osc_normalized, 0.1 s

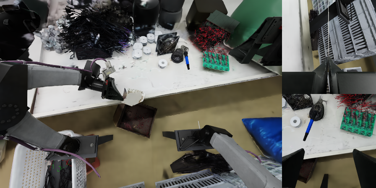R 270 -357 307, 85 -2 -53, -2 -100 0, 87. L 215 75 56, -26 -96 -13, -67 8 74, 0. Camera 56 -4 551, 33 -4 -94, -6 -100 2

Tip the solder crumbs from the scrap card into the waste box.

[0.000, 0.000, 0.000, 0.000, 0.000, 0.000, -1.00, 0.032, -0.001, 0.003, 0.048, 0.110, 0.045, 1.00]
